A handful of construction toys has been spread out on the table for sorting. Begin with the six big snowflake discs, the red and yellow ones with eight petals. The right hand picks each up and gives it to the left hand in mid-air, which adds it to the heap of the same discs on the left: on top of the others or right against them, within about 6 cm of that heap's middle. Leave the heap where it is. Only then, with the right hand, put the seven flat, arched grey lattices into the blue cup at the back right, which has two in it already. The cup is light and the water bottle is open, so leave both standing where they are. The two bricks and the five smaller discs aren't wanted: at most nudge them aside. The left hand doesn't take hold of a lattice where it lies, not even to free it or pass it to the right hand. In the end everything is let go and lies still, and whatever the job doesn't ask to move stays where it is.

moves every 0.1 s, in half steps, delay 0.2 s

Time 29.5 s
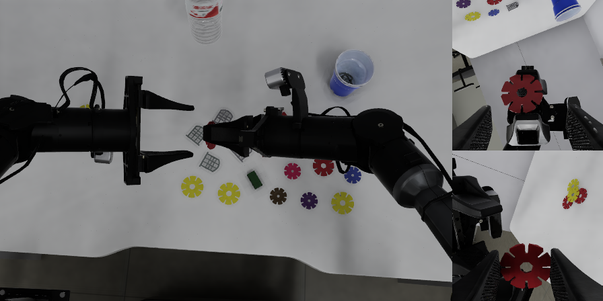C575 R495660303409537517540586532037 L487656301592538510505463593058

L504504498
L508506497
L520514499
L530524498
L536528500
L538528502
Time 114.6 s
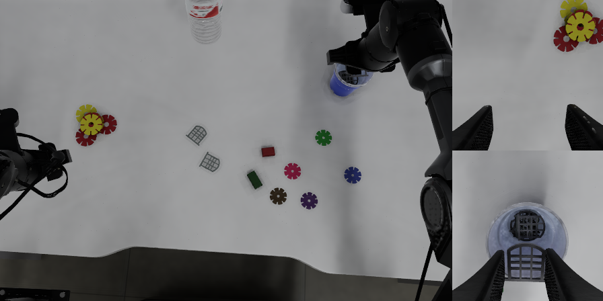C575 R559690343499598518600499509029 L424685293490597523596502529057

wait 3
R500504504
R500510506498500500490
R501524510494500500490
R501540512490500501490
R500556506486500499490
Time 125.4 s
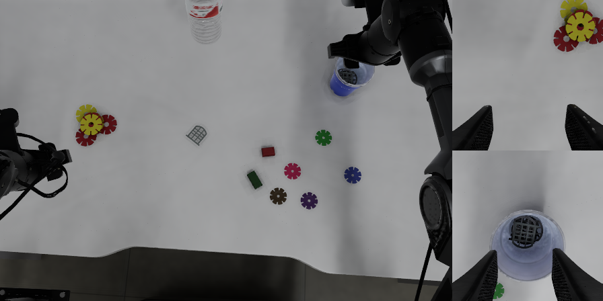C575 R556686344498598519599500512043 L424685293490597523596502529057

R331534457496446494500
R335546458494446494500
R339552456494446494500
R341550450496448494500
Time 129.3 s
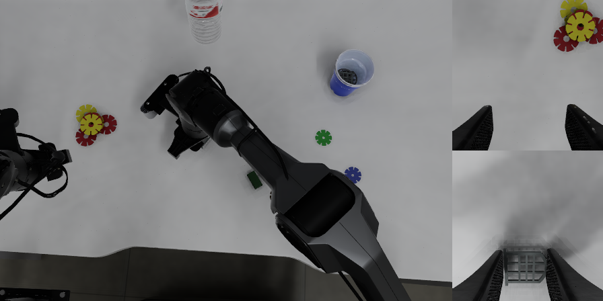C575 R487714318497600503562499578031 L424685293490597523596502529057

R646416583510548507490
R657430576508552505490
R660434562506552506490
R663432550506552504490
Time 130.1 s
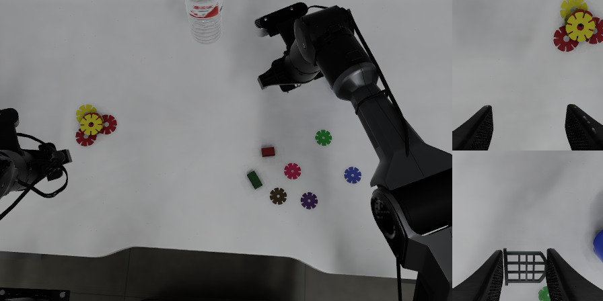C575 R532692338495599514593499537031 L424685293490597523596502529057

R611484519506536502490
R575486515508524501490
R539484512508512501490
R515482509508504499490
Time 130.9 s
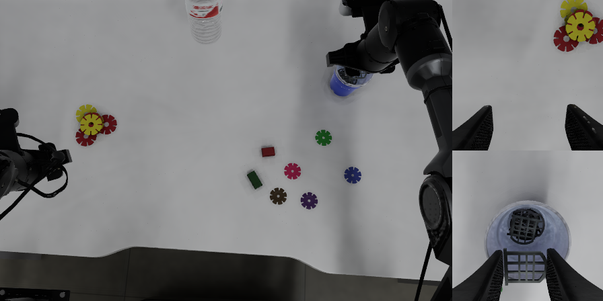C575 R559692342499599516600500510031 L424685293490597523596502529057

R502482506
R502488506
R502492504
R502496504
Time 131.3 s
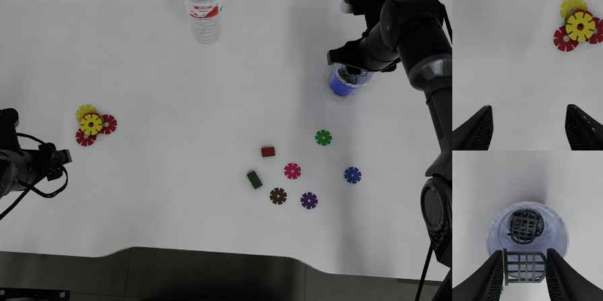C575 R559690342499599517600500509031 L424685293490597523596502529057

R500496504
hold
hold
hold
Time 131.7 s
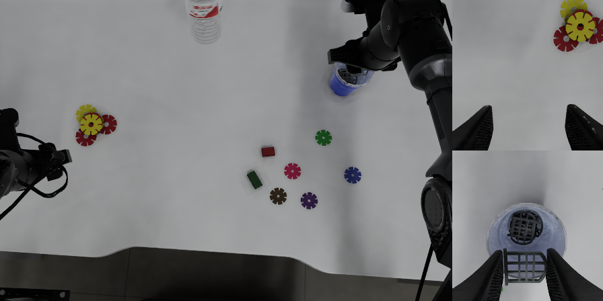C575 R559689343499598518600499509031 L424685293490597523596502529057

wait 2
R500506500
R502512502498500500490
R503526508494500500490
R503542510490502499490
R502554506486502499490
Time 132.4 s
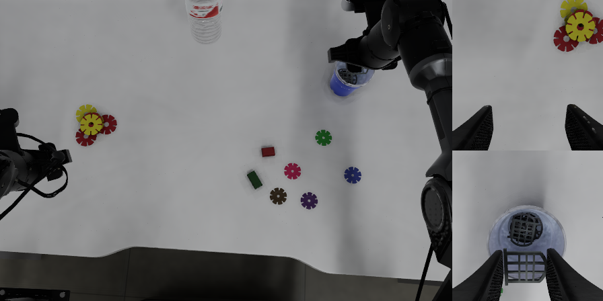C575 R559689344499598519600499509031 L424685293490597523596502529057

R502560498484502499490
R502550494486500499490
R504538494488500501490
R503526492492500501514
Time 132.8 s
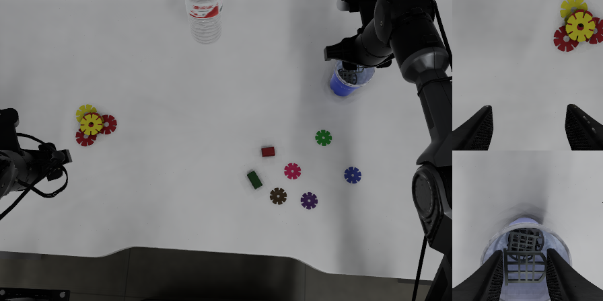C575 R559695346499599516600499509031 L424685293490597523596502529057

R503516492494502500506
R501514490494500500500
R501514490492500501500
R501504488494500500500
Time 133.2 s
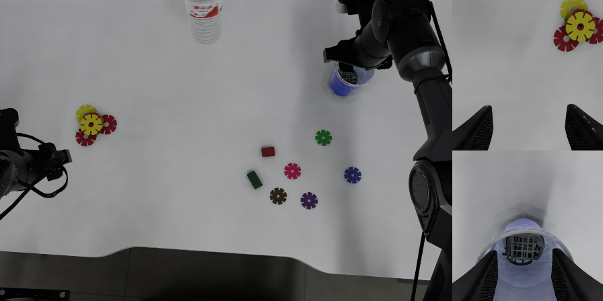C575 R559697346499599514600499509039 L424685293490597523596502529057

R501494486
R501468486502500500500
R501442486508500501500
R508418467512500501523
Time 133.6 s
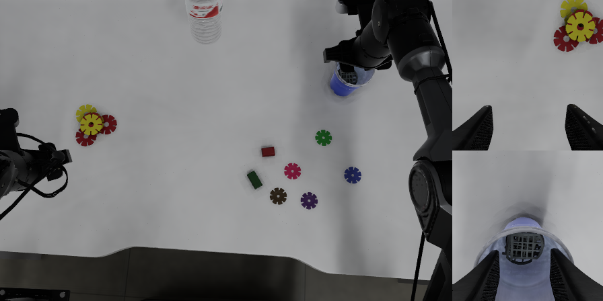C575 R559697346499599514600499509037 L424685293490597523596502529057

R515408449512500501523
R525424418506500502512
R530442398
R531464384
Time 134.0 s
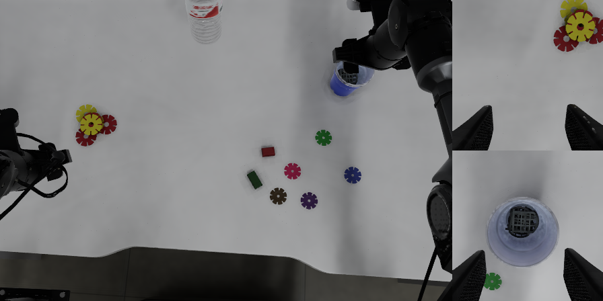C575 R561684340499598519600499509059 L424685293490597523596502529057

R528474378
R521486388498500500500
R516492401
R509498427
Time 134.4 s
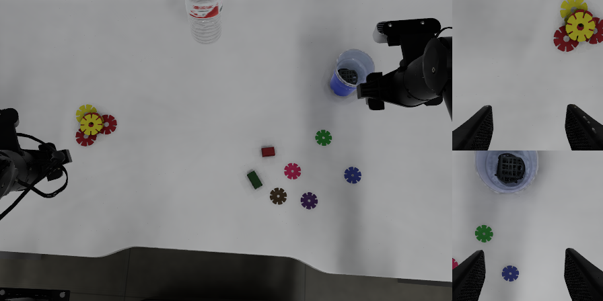C575 R566676321500598520600498509060 L424685293490597523596502529057

R507502449
R500502476
R499504490
R498504496
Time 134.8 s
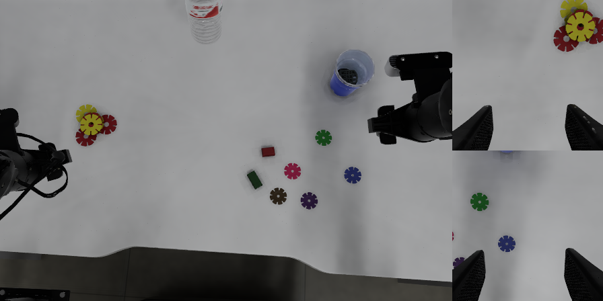C575 R569674309500598519600498509060 L424685293490597523596502529057

R498504496
R498504496
R498502496
R498502498
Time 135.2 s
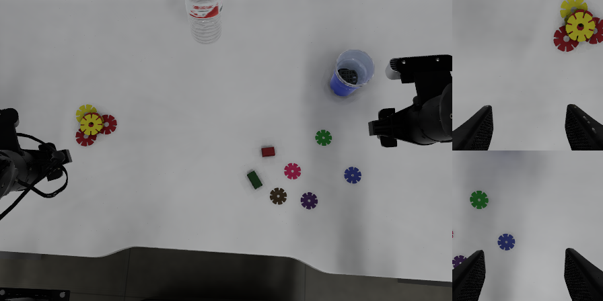C575 R569674308500598519600498509060 L424685293490597523596502529057

hold
hold
hold
hold
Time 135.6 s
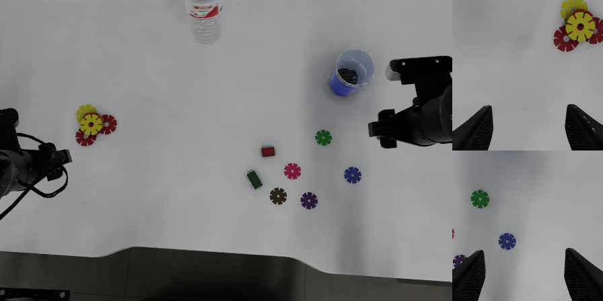C575 R569675308499598519600499509060 L424685293490597523596502529057

hold
hold
hold
hold
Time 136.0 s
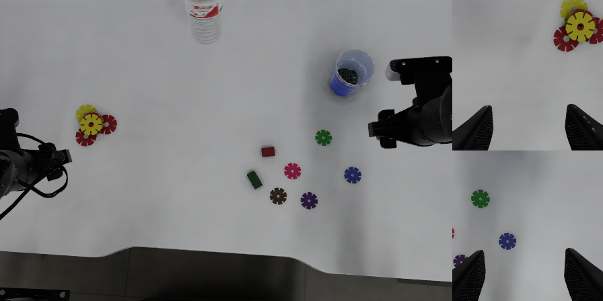C575 R568675308499598519600499509060 L424685293490597523596502529057

hold
hold
hold
hold
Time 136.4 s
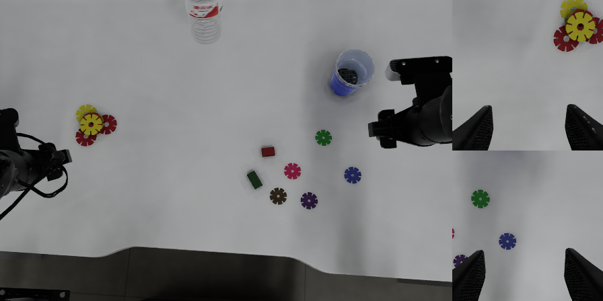C575 R568675308499598519600499509060 L424685293490597523596502529057

hold
hold
hold
hold
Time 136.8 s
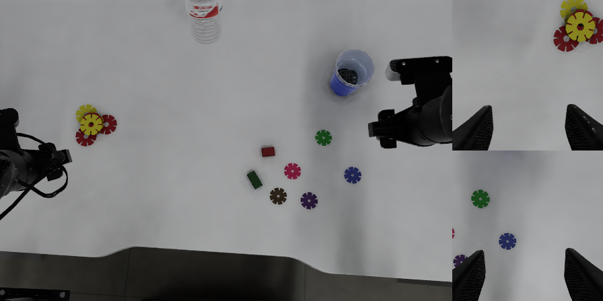C575 R568675308499598519600499509060 L424685293490597523596502529057

done
